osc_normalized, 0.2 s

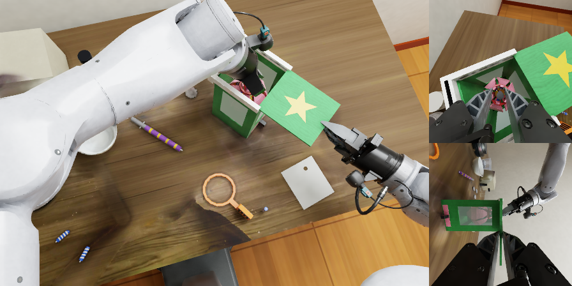R 297 -343 207, 80 59 0, 0 0 100, 4. L 449 -234 197, 9 -46 -88, -98 -21 1, 22. Camera 142 -34 870, 26 -11 -96, -27 -96 4

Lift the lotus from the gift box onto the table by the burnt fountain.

[0.000, 0.000, 0.000, 0.000, 0.000, 0.000, 1.00, -0.001, -0.002, -0.026, -0.002, 0.005, 0.001, 0.48]
